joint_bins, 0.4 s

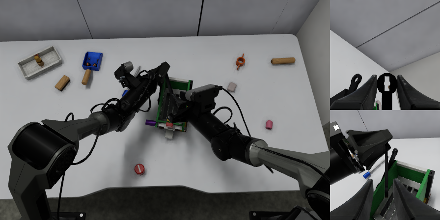R joints 41 96 -40 18 -29 2, 349 -34 165, 77 52 -37, 43 -85 -31, 27. L joints -30 116 -56 5 -47 -61, 446 12 166, 80 -59 -10, -21 -43 88, 29. Camera 9 2 853, 40 0 -92, -1 -100 -1

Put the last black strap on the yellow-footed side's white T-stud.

111 115 132 73 113 124 98 128 128 128 128 128 128 0
